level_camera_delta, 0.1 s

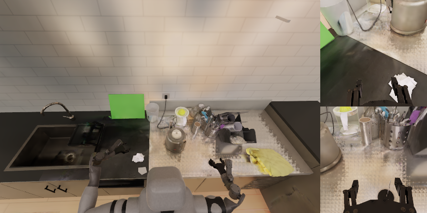R 465 1065 434, -7 34 94, 100 0 7, 72. L -264 1069 549, 62 47 63, 67 10 -74, 59. Camera 1247, 1 72 69, 100 -2 0

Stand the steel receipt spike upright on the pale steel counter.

R518525484498505500500 L503513503497510504493
